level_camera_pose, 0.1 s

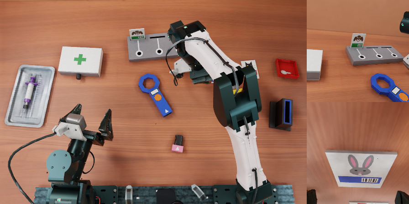R 185 860 396, 49 87 -1, -1 2 100, 71. L -177 718 213, 25 8 97, 95 -21 -23, 96. Camera 897, -1 95 32, 100 1 0
R546715349549587499499502600071 L456679303525508597595479477096

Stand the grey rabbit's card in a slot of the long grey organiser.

R549718349551586500498501600072
